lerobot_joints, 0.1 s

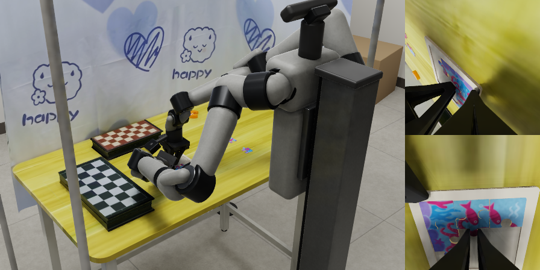R joints -47 -17 -78 -55 1 63 -46, 416 133 13, -1 1 -100, 100 -5 -1, 7. L joints 18 52 4 -114 -84 -56 -5, 371 183 13, 36 -67 -65, -9 67 -73, 0. Camera -818 1024 969, 67 -55 -49, -64 -77 0
{"right_j1.pos": -47.1, "right_j2.pos": -17.0, "right_j3.pos": -77.6, "right_j4.pos": -54.6, "right_j5.pos": 1.5, "right_j6.pos": 63.4, "right_j7.pos": -46.2, "right_grip.pos": 8, "left_j1.pos": 17.9, "left_j2.pos": 51.8, "left_j3.pos": 4.4, "left_j4.pos": -114.5, "left_j5.pos": -84.2, "left_j6.pos": -56.3, "left_j7.pos": -4.9, "left_grip.pos": 0}

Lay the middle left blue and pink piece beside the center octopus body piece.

{"right_j1.pos": -47.7, "right_j2.pos": -15.0, "right_j3.pos": -77.7, "right_j4.pos": -56.8, "right_j5.pos": 2.2, "right_j6.pos": 63.6, "right_j7.pos": -46.1, "right_grip.pos": 0, "left_j1.pos": 18.8, "left_j2.pos": 52.0, "left_j3.pos": 3.5, "left_j4.pos": -113.6, "left_j5.pos": -85.2, "left_j6.pos": -56.4, "left_j7.pos": -5.8, "left_grip.pos": 0}
